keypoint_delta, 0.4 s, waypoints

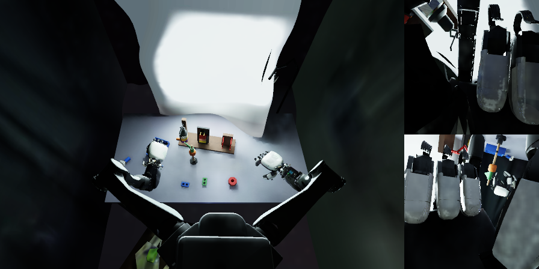R 320 1141 457, -66 73 -19, 49 22 -85, 55, tips 42 116 75, 45 36 81, 22 79 11, 36 77 -2, 48 77 -19. L -245 1101 537, -2 92 40, 25 -38 89, 31, tips 19 -101 81, 20 -44 82, 16 -73 18, 32 -72 8, 49 -71 -4. Camera 1248, 0 86 51, 100 0 0

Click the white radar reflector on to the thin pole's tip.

R500500500497499504503501495t500500500i500500500 L398529535493509490544505471t500500500i500500500
